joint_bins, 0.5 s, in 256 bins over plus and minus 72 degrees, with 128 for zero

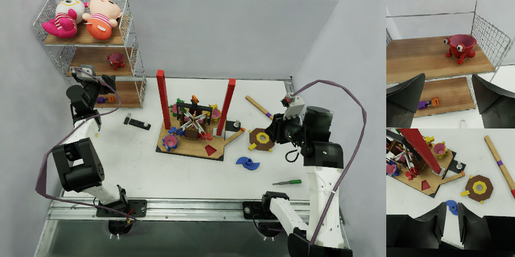R joints -5 52 72 -58 -22 -10, 232 -267 295, 77 30 -56, 31 -95 -8, 20. L joints 19 91 56 42 26 -2, 485 402 285, 99 -12 11, -12 -99 0, 86. Camera -160 31 953, 51 -2 -86, 1 -100 3

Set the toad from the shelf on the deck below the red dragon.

128 128 128 128 128 128 58 126 135 136 128 127 128 254
